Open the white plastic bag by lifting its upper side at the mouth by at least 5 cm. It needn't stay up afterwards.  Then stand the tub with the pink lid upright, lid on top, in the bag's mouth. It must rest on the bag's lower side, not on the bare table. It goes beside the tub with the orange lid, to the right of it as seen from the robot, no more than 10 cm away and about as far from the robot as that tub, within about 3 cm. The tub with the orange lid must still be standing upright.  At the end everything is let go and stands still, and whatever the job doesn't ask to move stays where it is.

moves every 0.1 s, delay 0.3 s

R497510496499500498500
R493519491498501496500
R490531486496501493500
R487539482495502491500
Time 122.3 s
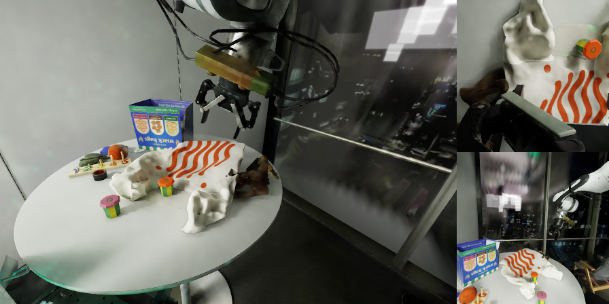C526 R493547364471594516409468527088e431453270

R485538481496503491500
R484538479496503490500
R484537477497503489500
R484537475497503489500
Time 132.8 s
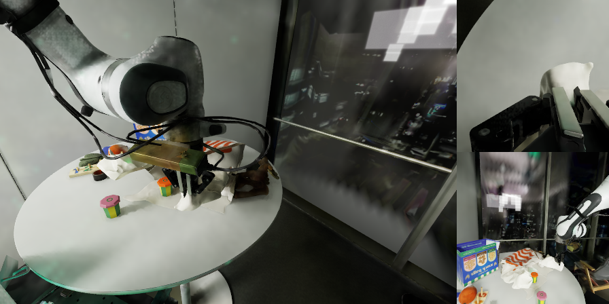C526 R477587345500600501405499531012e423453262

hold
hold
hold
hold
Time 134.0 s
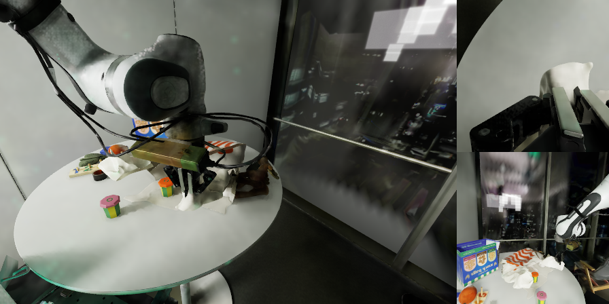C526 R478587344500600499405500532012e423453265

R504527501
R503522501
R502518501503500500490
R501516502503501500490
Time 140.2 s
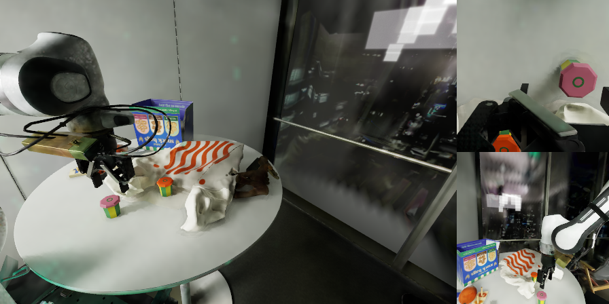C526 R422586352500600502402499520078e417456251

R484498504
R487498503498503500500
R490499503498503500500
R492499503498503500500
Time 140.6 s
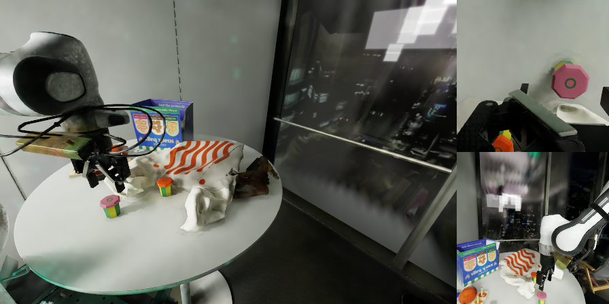C526 R419586353500600502402500519078e417456251

R493499503498503500500
R493499503498503500500
R493499503498503500500
R494499502
R495500501
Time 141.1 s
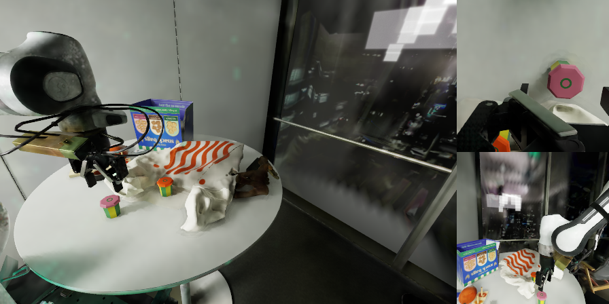C526 R418586353500600502402500520078e417456251

R498501501
hold
hold
hold
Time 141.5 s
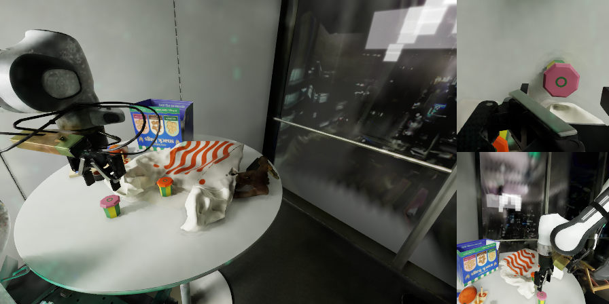C526 R417586353500600500402500522078e417456252

hold
hold
hold
R501508501
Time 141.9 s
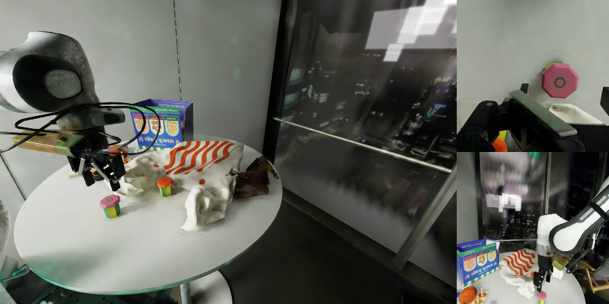C526 R417586353500600500402500522078e417455254

R501517503
R501527505501501500500
R501533507
R501534506501502500500
R502531505
R502526504
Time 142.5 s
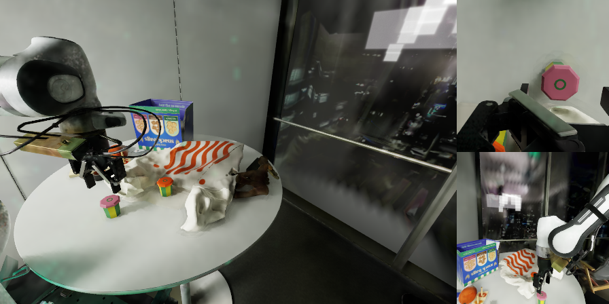C526 R416590354500600499403500522078e418454258

R502521504
R502517504
R502513504
R502512503
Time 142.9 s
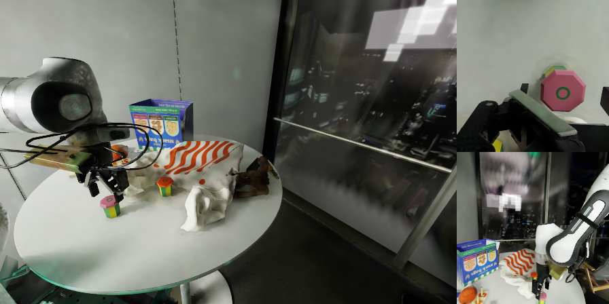C526 R416598354499600498403499524078e418453267

R503511503
R503512503503500498500
R503511503502500498500
R503509502
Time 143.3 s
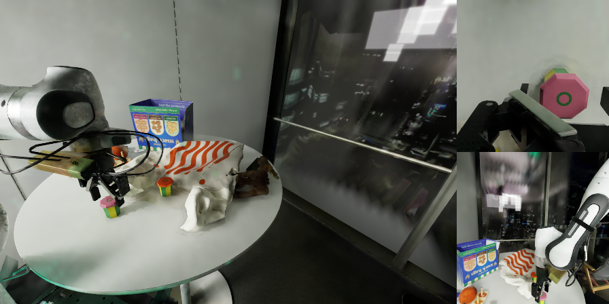C526 R416601355499600498403499524078e419453272

R504506502502499498500
R504504503503499498500
R505502503503499498500
R504502502502499498500
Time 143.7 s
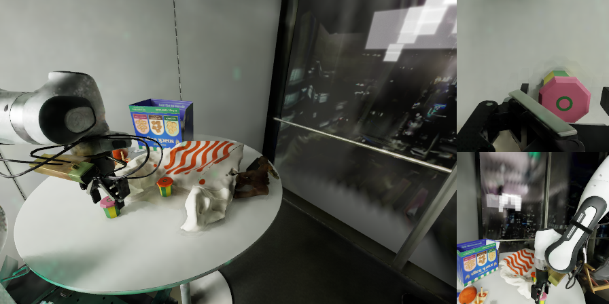C526 R416603354499600497403499525078e419453275

R503502499
R502501498
R501501498
hold
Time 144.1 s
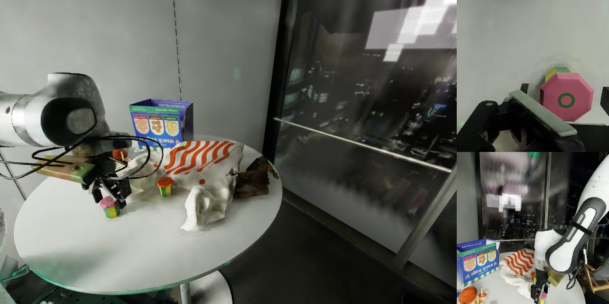C526 R416603356500600499403500525078e419453275

hold
hold
hold
R500499500500500500460
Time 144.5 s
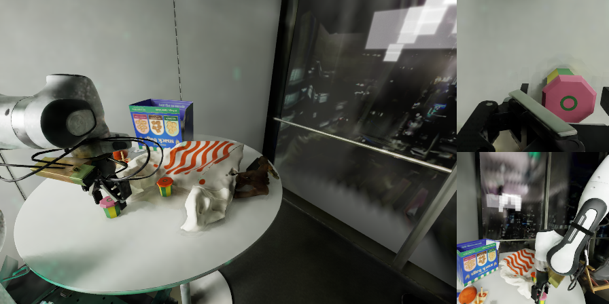C526 R417604355501600500403501524078e419453275

R500499500500500500460
R500499500500500500460
R500499500500500500460
R500499500500500500460
R500499500500500500460
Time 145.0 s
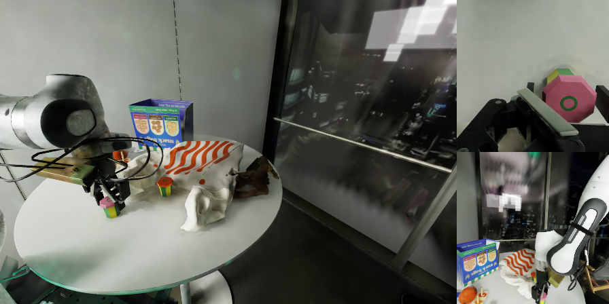C526 R417604355501600500403501524057e419453275

R500499500500500500460
R500499500500500500460
hold
hold
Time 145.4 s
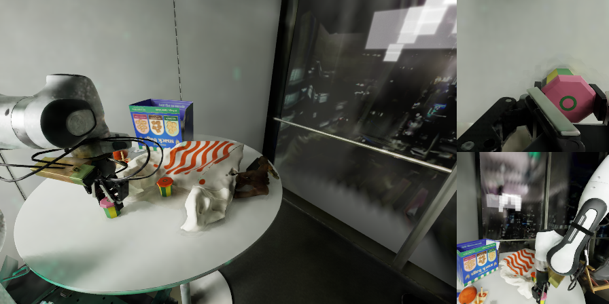C526 R417604355501600500403501524052e418453275

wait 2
R502490500500497500490
R505481500500494500490
R510474499500486500490
R514469498500479501490
R518469498499474501490
R520470497499472501490
R522475498499471501490
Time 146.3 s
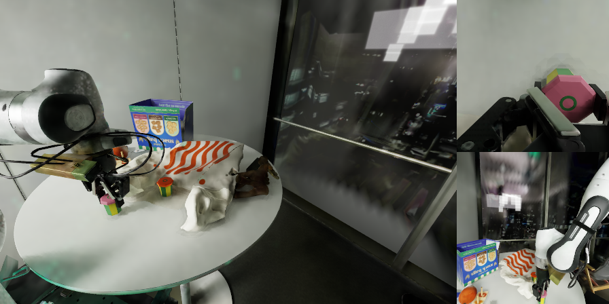C526 R419599356501600501401501516052e418453270

R523479498499471501490
R525484499499470501490
R526487500498470502490
R527489502498470502490
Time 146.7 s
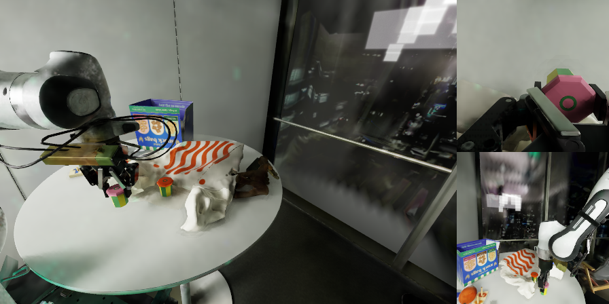C526 R426592355502600501400502491052e419454261

R528491504498470502490
R529493506498470501490
R529495507498470501490
R529497509498470501490
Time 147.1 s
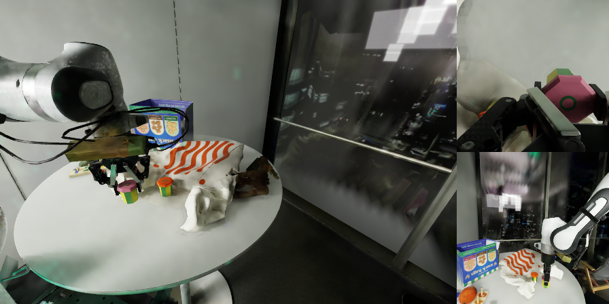C526 R434589356501600501407502464052e422454258

R530500511498470501490
R530502513497470501490
R530503515497470501490
R529503518497470501490
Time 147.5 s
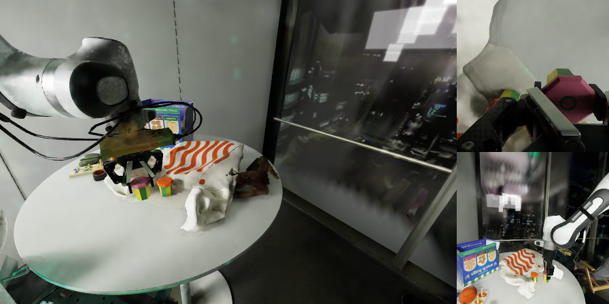C526 R443587357501600503420503440052e424454259

R528504520497470501490
R528504522497470501490
R527504523497471500490
R520504518497478500490
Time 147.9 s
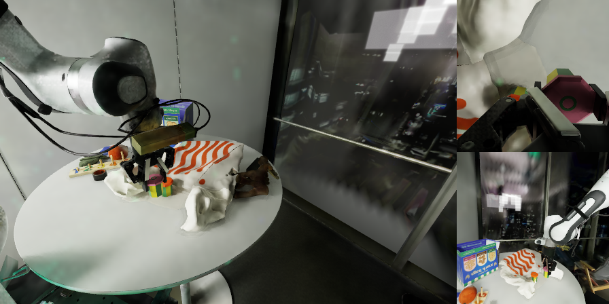C526 R451587361501600503439503421052e427453264

R517505518497482500490
R514505517497484501490
R513504516497486501490
R512504515497488501490
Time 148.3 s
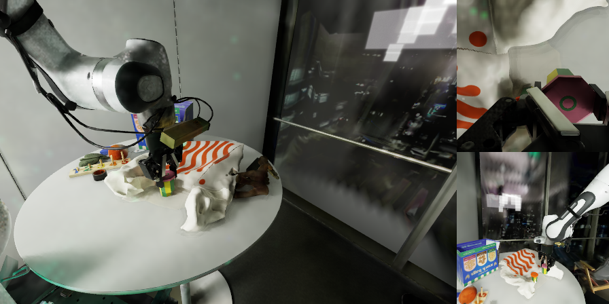C526 R457587366501600503458503409052e429453270

R510504513497491502490
R508504512498494502490
R507503512498496502490
R506503512498497502490
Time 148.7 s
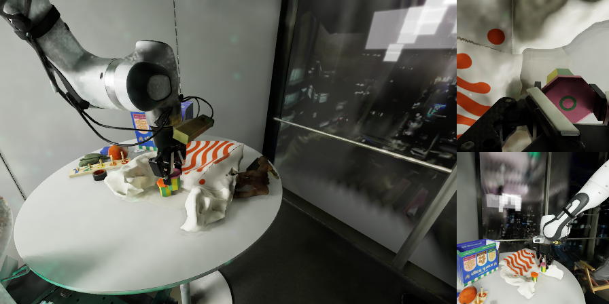C526 R461587369502600502468502405052e430453274

R505503512498498503490
R503503510498498503490
R501504507498498503490
R499504505498498503490
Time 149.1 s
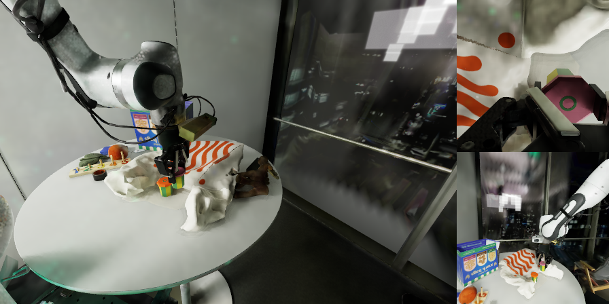C526 R463587371503600502470502405052e430453277

R498504504499498503490
R498503504499498503490
R499503504499498503490
R499502504499498503490
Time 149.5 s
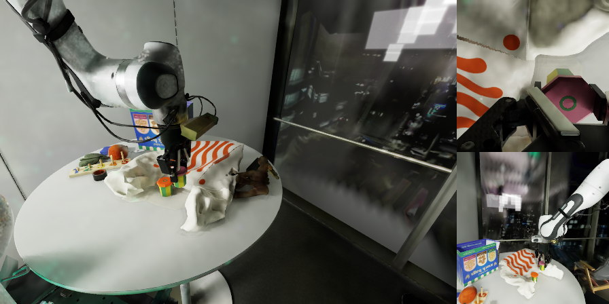C526 R463587372503600501470502405052e430453279

R500502503
R500501502
hold
hold
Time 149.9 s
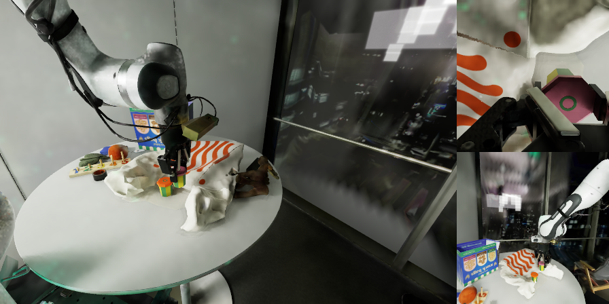C526 R463588373500600501471501404052e431454280

hold
hold
hold
R500509499
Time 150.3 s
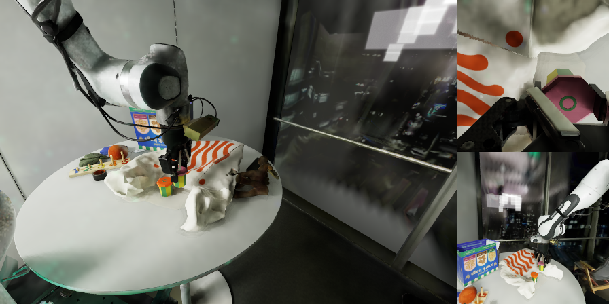C526 R463588374500600500472500404052e431454282

R500518499
R501526499
R501531500
R502530501
R501526501
R501521502
R501517502
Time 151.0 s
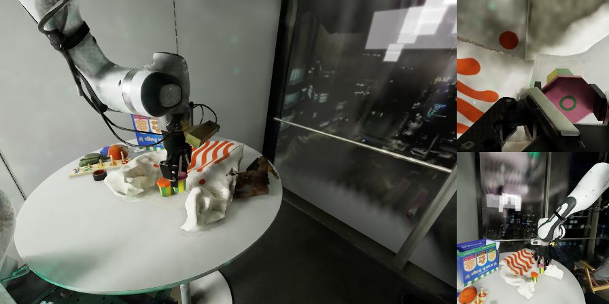C526 R463594373499600499472498404052e431454286

R501515502
R501511502
R501511501
R500511501
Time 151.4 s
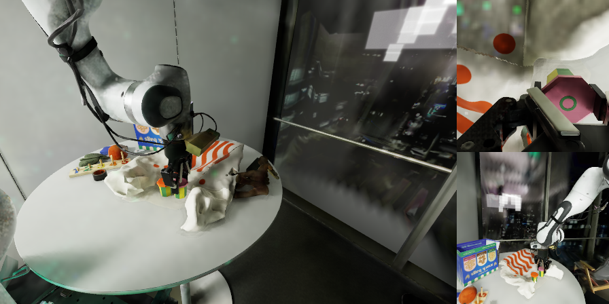C526 R463599373499600498472498404052e431455291

R500511501
R500510501
R500507501
R500505501
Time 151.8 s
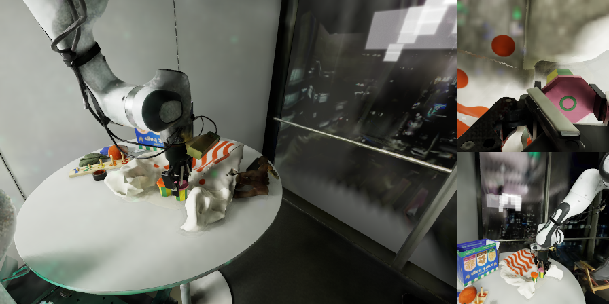C526 R463601373499600498472498404052e431456293

R500504501
R500503501
R500503501
R499503500
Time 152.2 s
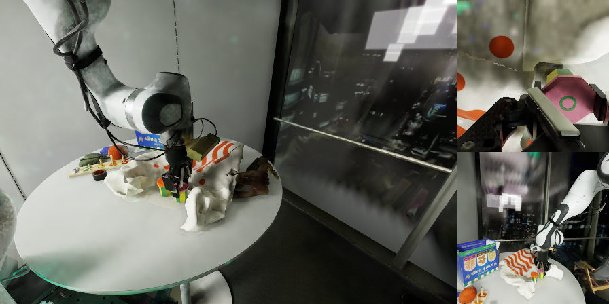C526 R463602373499600498472498404052e431456294

R499502500
hold
hold
hold
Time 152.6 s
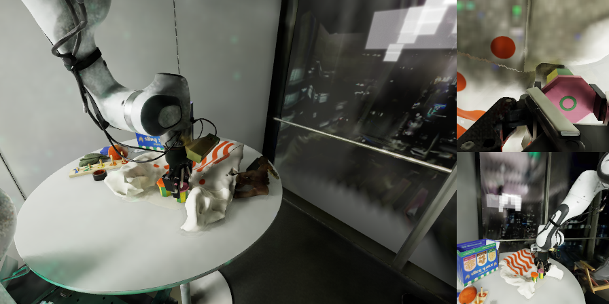C526 R463603373500600500472500404052e431456294

hold
R500500500500500500515
R500500500500500500515
R500500500500500500515
